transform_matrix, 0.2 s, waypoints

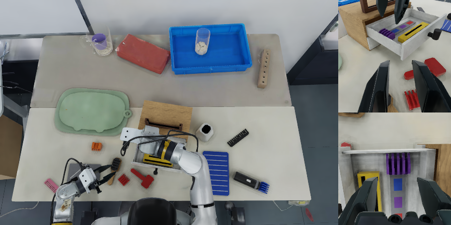R 294 59 114, 7 19 -98, 98 -20 3, 45. L 196 173 123, 54 -80 -25, -83 -55 0, 23. Camera 56 -44 1085, 35 1 -94, 1 -100 -1
right matrix: 0.187 0.980 0.065 0.294 0.963 -0.196 0.186 0.059 0.195 0.028 -0.980 0.114; gripper: 0.045
left matrix: 0.140 -0.832 0.536 0.196 -0.212 -0.554 -0.805 0.173 0.967 -0.001 -0.254 0.123; gripper: 0.023

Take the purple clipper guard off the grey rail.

right matrix: 0.180 0.983 0.048 0.301 0.967 -0.186 0.176 0.065 0.181 0.015 -0.983 0.114; gripper: 0.044
left matrix: 0.139 -0.833 0.536 0.196 -0.210 -0.554 -0.806 0.173 0.968 -0.001 -0.252 0.123
